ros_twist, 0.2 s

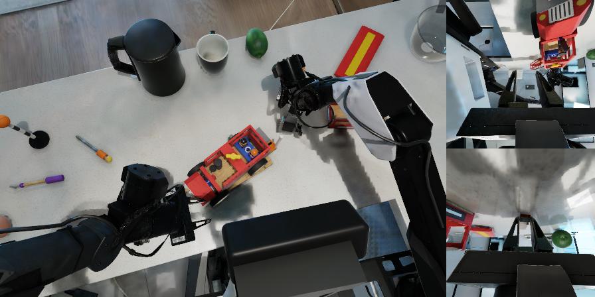R 509 -222 20, 46 -21 -86, 44 90 1, 19. L 215 84 183, 5 -68 -74, 100 7 1, 35. Camera 169 52 816, 26 -5 -96, -18 -98 0

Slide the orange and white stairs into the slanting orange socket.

right_twist: {linear: {x: -0.015, y: 0.036, z: 0.155}, angular: {x: 0.28, y: -0.02, z: -0.35}}
right_gripper: {position: 0.000}
left_twist: {linear: {x: 0.000, y: 0.000, z: 0.000}, angular: {x: 0.00, y: 0.00, z: 0.00}}
left_gripper: {position: 0.036}
